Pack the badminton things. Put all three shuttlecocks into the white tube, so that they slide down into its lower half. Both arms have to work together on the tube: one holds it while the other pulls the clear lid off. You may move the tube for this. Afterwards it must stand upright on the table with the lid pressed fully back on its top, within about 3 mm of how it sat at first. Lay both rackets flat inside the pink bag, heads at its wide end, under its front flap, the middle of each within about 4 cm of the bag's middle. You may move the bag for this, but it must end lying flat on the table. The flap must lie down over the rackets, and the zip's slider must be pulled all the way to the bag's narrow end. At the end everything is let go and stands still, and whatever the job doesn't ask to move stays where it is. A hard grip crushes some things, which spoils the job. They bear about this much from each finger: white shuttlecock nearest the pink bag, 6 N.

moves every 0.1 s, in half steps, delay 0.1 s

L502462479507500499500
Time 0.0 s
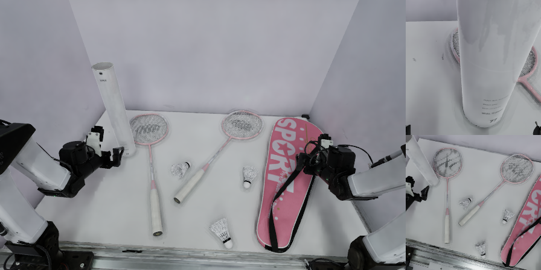C541 R607647391510546588401495514093 L414646396515533593599497485094

L503426456516500499500
L505386444525502500500
L508362446533502497500
L515370472530502498500
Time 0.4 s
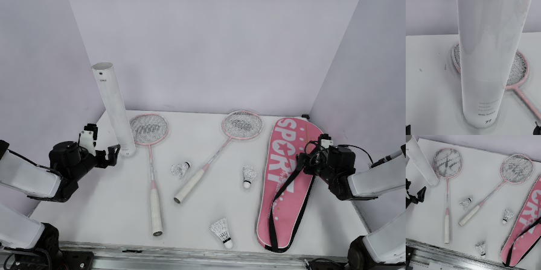C541 R607647391510546588401495514093 L414630390516519597599498484094

L519392490523502499500
L517428516512500499500
L515434535512500499500
L513430543514498499500
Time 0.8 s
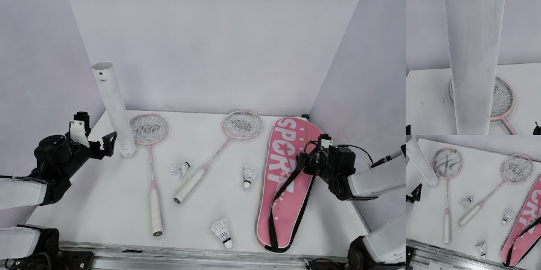C541 R607647391510546588401495514093 L417616390518509598598499482094

L515432544515498497500
L513444532513500498500
L508454520513500498500
L502464510510498498500
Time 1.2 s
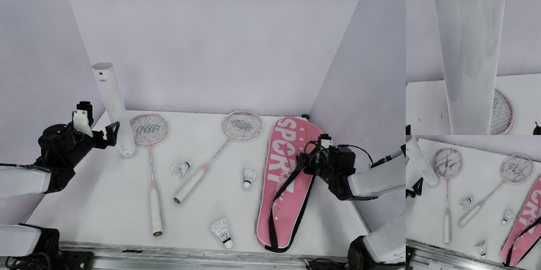C541 R607647391510546588401495514093 L419612394518506598598499482094

L501470507510498498500
L501470507510498498500
L502470508510500498500
L502470508510500498500
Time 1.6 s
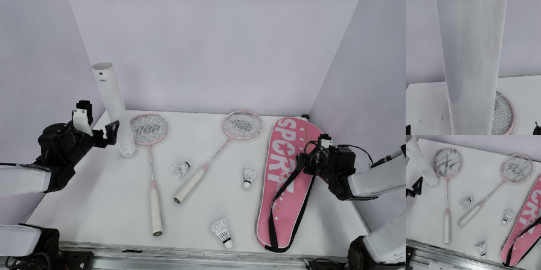C541 R607647391510546588401495514093 L418611395517506598599499483094

L503474506507500499500
L501484503
L500494500
hold
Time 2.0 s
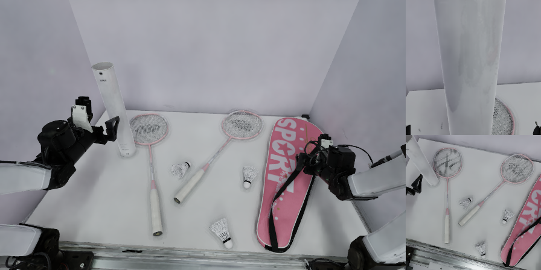C541 R607647391510546588401495514093 L419608396517502599599499483094

hold
L506500528
L510500558
L514500584
L515502592
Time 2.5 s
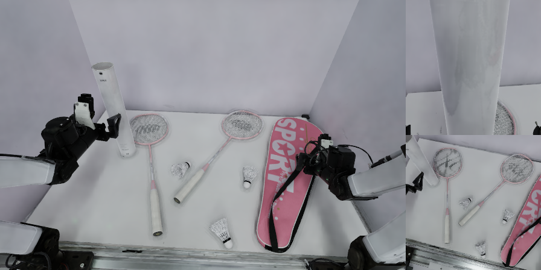C541 R607647391510546588401495514093 L420608401517503599599499483094

L513498570
L508492549
L505494532
L506496528
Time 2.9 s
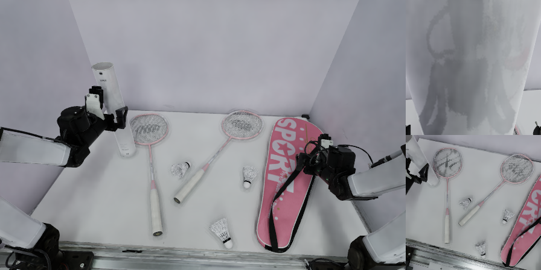C541 R607647391510546588401495514093 L422608412517503599599499483094

R486448509503496499500 L503500520
R471396516504492500500 L502504513
R432368539512480499500 L500504504500500500494
R390358562521468500500 L501504503500500500494
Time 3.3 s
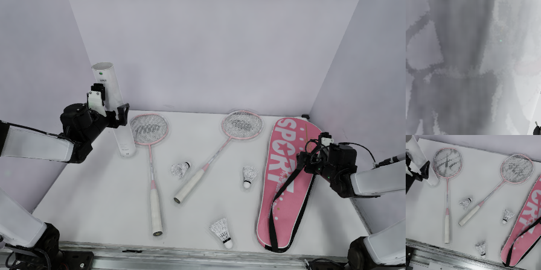C541 R606640391509546589401495513093 L422608415517502599599499483093

R355412559516458499500 L501504503500500500488
R341458552511454497500 L501506503500500500488
R334466544515454497500 L501478503498500499488
R328448542523454499500 L500448500500500500488
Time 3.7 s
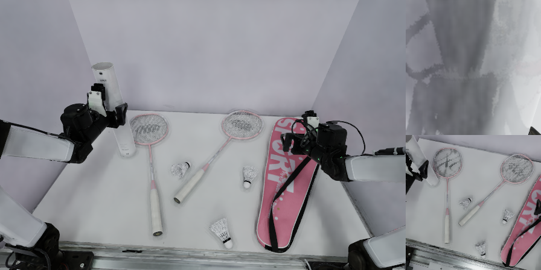C541 R582628400489539591401495490093 L422608415517502599599499483076

R321426534532454503500 L512420502498502499488
R317416530536454508500 L523404499497506501488
R315416515537456511500 L563426501496516500488
R316420505537456511500 L598458507493524501488
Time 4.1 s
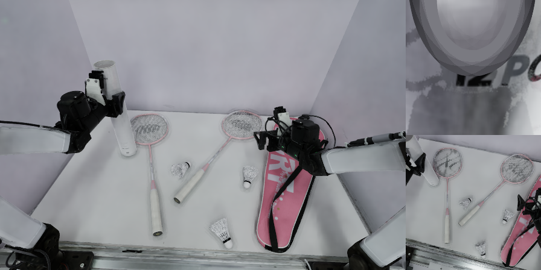C541 R555623403467531589406496467093 L425593417519498598598499481065

R316424488535456512500 L626492506492528502494
R316422480535456514500 L638510508489530503494
R319424465535456516500 L638520505489530503494
R321426453535458516500 L633514500492528502504
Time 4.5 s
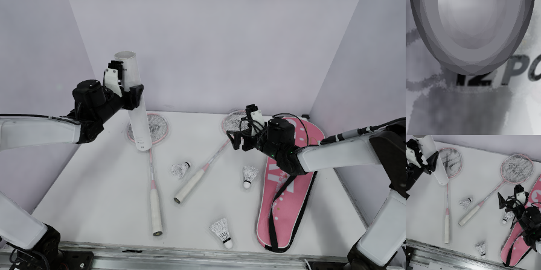C541 R528619400447520583415497447093 L447591419535501594594500465064

R349434452530464516500 L628510493497528501500
R377438455528470515500 L627508486500528500500
R401440461524476515500 L600532487500522500500
R410444464524478515500 L574546489501516498500
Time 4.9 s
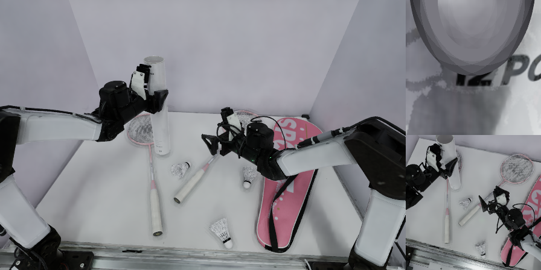C541 R509616392434512574425498434093 L468596417548504588588500452064

R433448473520484513500 L538554493504508497500
R455454483517488511500 L516558495506504497500
R477458492513494509500 L504560493
R483458498511496508500 L503566490
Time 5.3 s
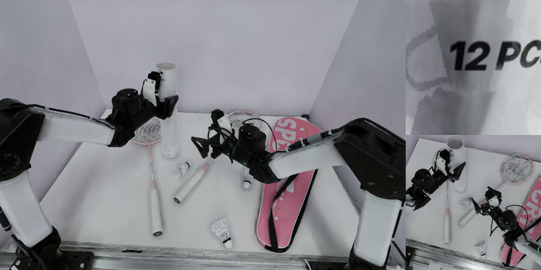C541 R502615389430508571429499429093 L472599418550497587587500450064

R485460499511496508500 L503572490490504506500
R485460499511496508500 L503580490485504508500
R485464499510496507500 L503582490484504509500
R488478496506496506500 L503580490481504510500
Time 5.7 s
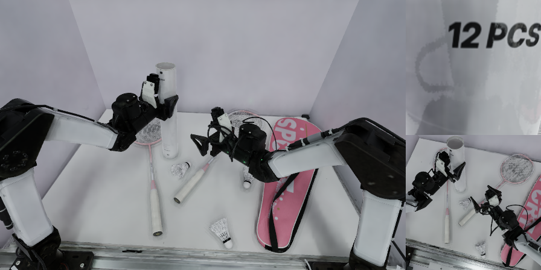C541 R501611390429503570430500429093 L472598418550492586587500450064

R491492495 L503580490481504510500
R496504495 L503582490478504511500
R498508499 L505582491478504511500
R500506500 L505582491478504511500
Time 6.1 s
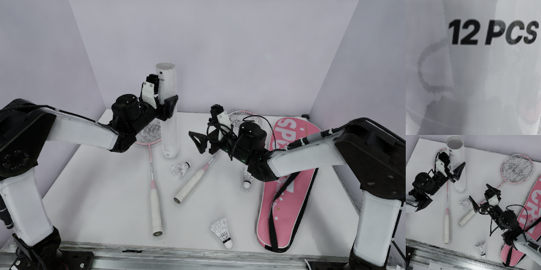C541 R500609389428501569431500428093 L472598418550491586587500450064

R502504501 L504580493478504511500
L506578494477504513500
L506574497477502513500
L507574499476502512500
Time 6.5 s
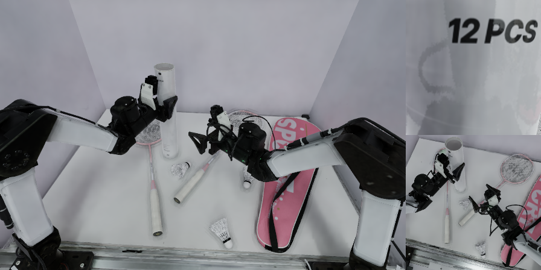C541 R500609389428501569431500428093 L471598417549489586587500450064

L507574499476502512500
L507574499476502512500
L507574499476502512500
L507574499476504512500
L507574499476502512500
L507574499476502512500
L507574499476504512500
L507574499476502512500
R500500500 L500500500500500500500
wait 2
L502506501
L502506501
L502506501
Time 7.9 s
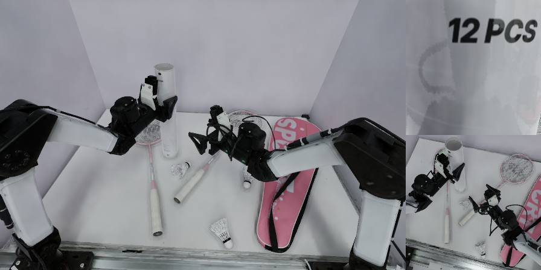C541 R500610389428502569431500428093 L471598417549489586587500450064

R500496500 L502506501
R500496500 L502506501
R500494500 L502506501497500501529
R500496500 L500506500497500501529
R500494500 L500496500500500500522
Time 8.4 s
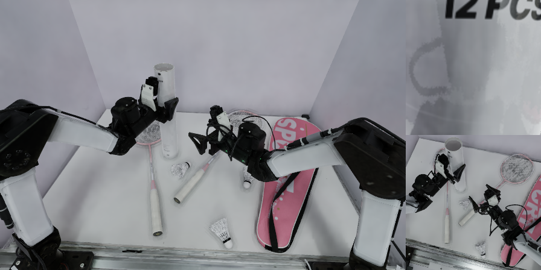C541 R500610389428502569431500428093 L471603417550494586587500450081

R500496500 L496452498513500493500
R500496500 L495426497520500488500
R500496500 L495424497520500488500
R500496500 L495426497520498488500
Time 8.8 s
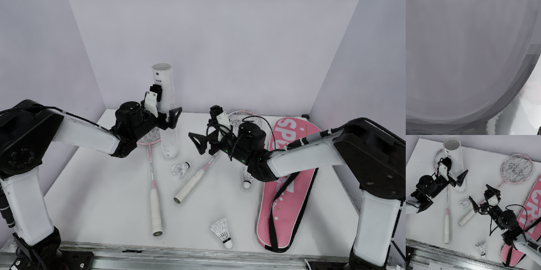C541 R500610389428502569431500428093 L472609417550500586586500450092

R500496500 L495432497519498490500
R500496500 L480436474513498493500
R500496500 L465452450501498498500
R481496515 L453472430490500506500
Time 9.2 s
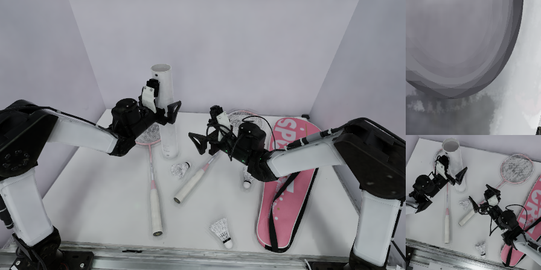C541 R500610389428502569431500428093 L470597415550490586586500450092

R460496529 L446506417480500512500
R443498540502498501500 L449536421470500518500
R434524544 L453562426461500522500
R433548541493496492500 L472536458447500531500
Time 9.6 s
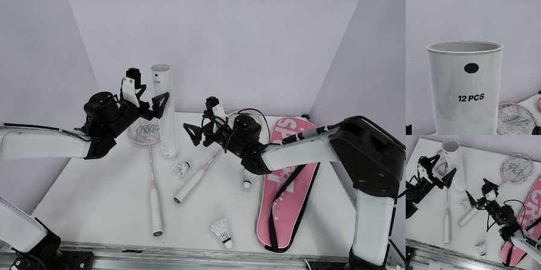C541 R493603394428495569431500428093 L462585400550488586586500449092

R433550541491498491500 L490502485437500537500
R433542541493498492500 L496466498428500541500
R435540542493498492500 L493452492425500544500
R454542528493498492500 L493498492424500546495
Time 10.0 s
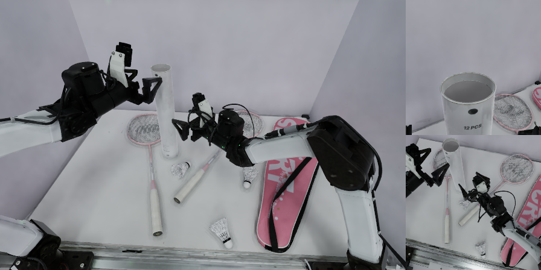C541 R483604401427496568432500427093 L460563398550503586586500450092

R475546514492498489500 L498538504424500546495
R492548502492498489500 L504590514431500540500
R493540501493498492500 L507630513441500534500
R495534502497500494500 L503638506451500528500
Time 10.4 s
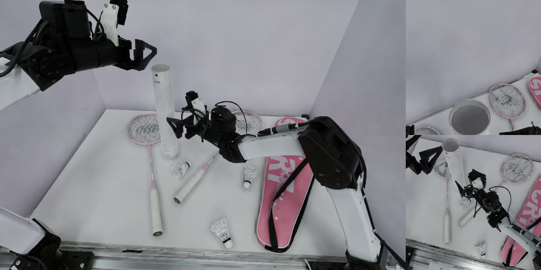C541 R481606403427499568432500427093 L460555397549524584586500450088

R495532502497500494500 L503602504466500521500
R495530502 L502576508476500515500
R496524500 L504566509480500512500
R498512499 L504556509484500509500
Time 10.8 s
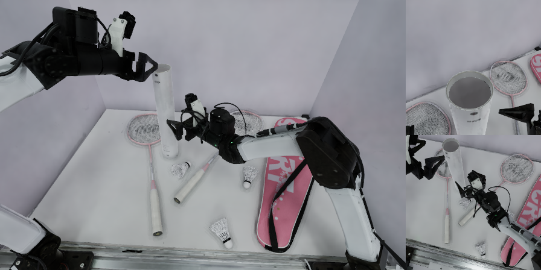C541 R480610403427502568432500427093 L459563397547535581586500450088

L503542506487500507500
R500496500 L501522503494500503500
R500494500 L500508500
R500494500
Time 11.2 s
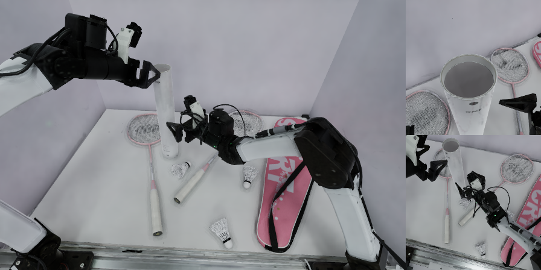C541 R480611403427502568432501427093 L460568397546541579586500449088

R500496500
R500496500
R500496500
R500496500
R500496500
R500496500
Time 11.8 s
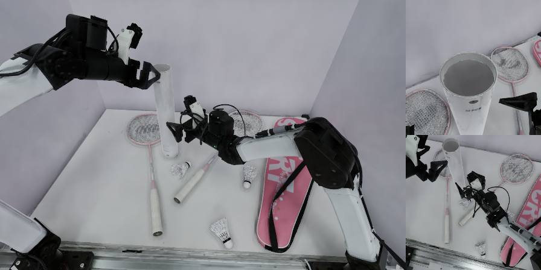C541 R480611403427502568432501427093 L460568397546541578586500449088

R500496500 L500496500
R500496500 L500496500
R500496500 L500496500
R500496500 L500494500
R500496500 L500494500
L500494500
R487496511 L511496522
R474494523 L521496541504498497500
R463498532 L532496560506498497500
R459518535 L538492570506498497500
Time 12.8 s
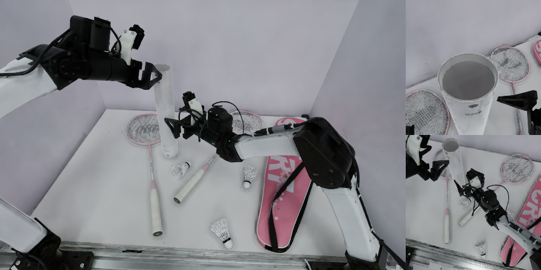C541 R478606405427498568432500427093 L461570400546542578586500449088

R459536535493500492500 L532484567509498496500
R459542535491500491500 L530474559510498494500
R467540528491500491500 L524474549510498494500
R474536520491500491500 L520478543509498496500
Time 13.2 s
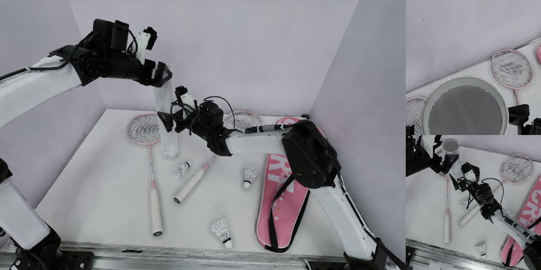C541 R470605411427496568432500426093 L468573410546542578586499450088

R480536517491500491500 L515478528508498498500
R481532515493500492500 L507478517506498497500
R487532511493500492500 L502474510506498497500
R492536507493500492500 L498472508506498497500
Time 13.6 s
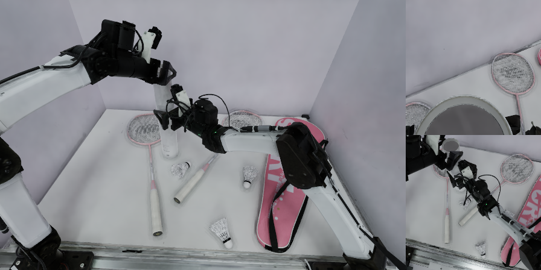C541 R467605414426497568432500426093 L469574413546541578586499450088

R498534504493500492493 L499472506506498497493
R499530502494500494493 L499474506506498497493
R499528502494500494486 L499480506505498498486
R499528502494500494486 L500490504503498499486
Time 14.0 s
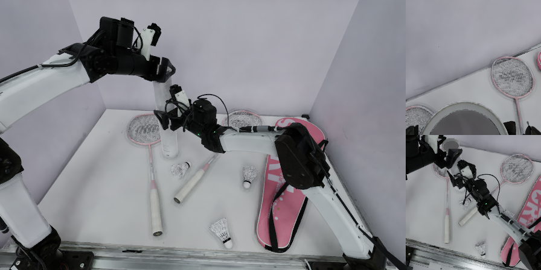C541 R467606414426498568432500426085 L469571413547539579586499450080

R499526502494500494486 L500500504502500501486
R499520502496500495486 L499504502499500502486
R500512500496500498486 L499504502499500502486
R500504500498500499486 L497504501499500502486
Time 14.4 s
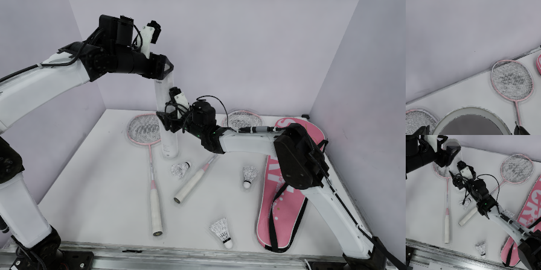C541 R467609414426501568432500426065 L470570414547538580586499450065

R500500500500500500486 L498504499499500502493
R500500500500500500493 L498504499499500502493
R500500500500500500493 L498504499499500502493
R500500500500500500493
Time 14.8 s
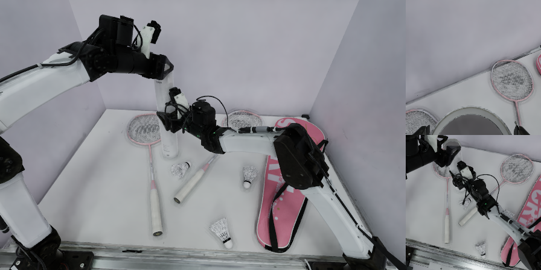C541 R467609414426501568432500426064 L470570414547538580586499450065

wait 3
L500500500
L500496500
L500492500
L498490499
L498486499
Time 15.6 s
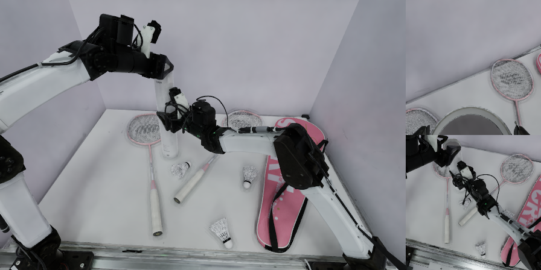C541 R467609414427501568432500426064 L470570414547539579586499450065

L498484499
L498480499
L498476499
L498464499
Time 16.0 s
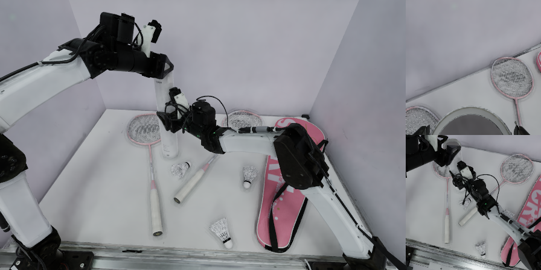C541 R467609414427501568432500426064 L470570414546540579586499450065

L498452499
L499440497506500497490
L497430496509500496490
L497434496510500494490
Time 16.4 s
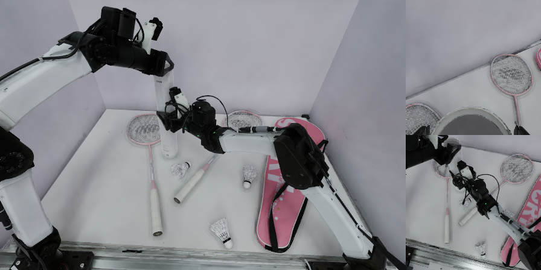C541 R467609414427502568432500427064 L470564414547540579586499450065

L496468495
L497504496
L500522500493500505490
L498516499495500504490
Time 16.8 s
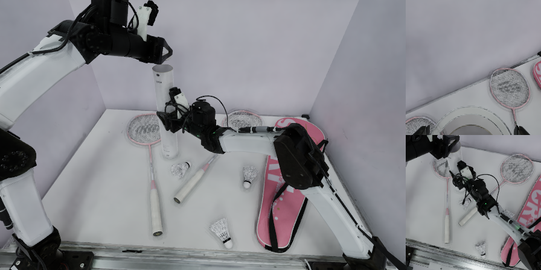C541 R467609414427502568432500427064 L470559414547537580586499450065

L498510499
hold
hold
hold
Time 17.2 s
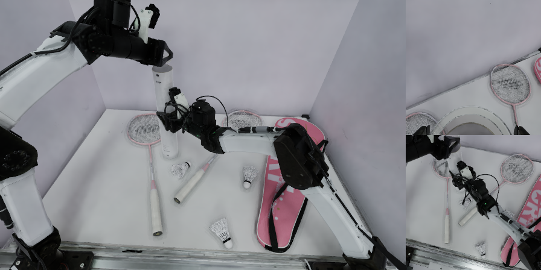C541 R467610414427502568432500427064 L470560414547538580586499450065

L461496518500490500490
L423494538500482500490
L386492548500472500490
L367486550500468500490
L381476494498470499490
L396464440496472498490
